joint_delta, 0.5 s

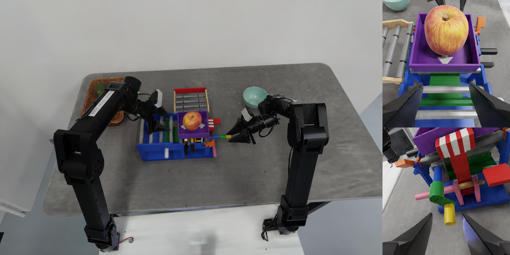R joints -4 119 80 -67 -63 -90, 337 -168 85, -14 87 -47, 94 -3 -33, 40. L joints -15 111 97 -61 45 70, 375 85 172, -2 -71 -71, -100 2 1, 61. Camera -134 23 865, 57 -4 -82, -8 -100 -1

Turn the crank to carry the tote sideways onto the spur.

R500497501506498503499 L500500500500500500499
